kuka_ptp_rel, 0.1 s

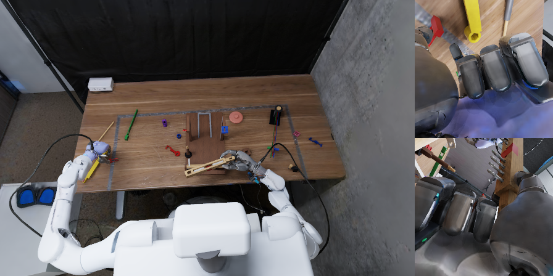R joints -66 -35 -20 -78 36 52 43, 370 -81 185, -28 96 2, -96 -28 1, 26, tips -60 -148 236, -58 -183 236, -27 -148 136, -6 -149 133, 15 -156 127. L joints 80 67 -15 -91 39 -18 -22, 476 513 58, -2 11 -99, 99 15 -1, 28, tips -54 153 229, -54 192 229, -23 156 128, -4 159 124, 14 165 116. Camera -113 17 1304, 48 -2 -87, -4 -100 0

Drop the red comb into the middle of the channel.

R: GRIP(0.0)
L: PTP_REL {A1 0.05, A2 0.02, A3 -0.06, A4 0.08, A5 -0.06, A6 -0.11, A7 0.03}
L: GRIP(28.0)
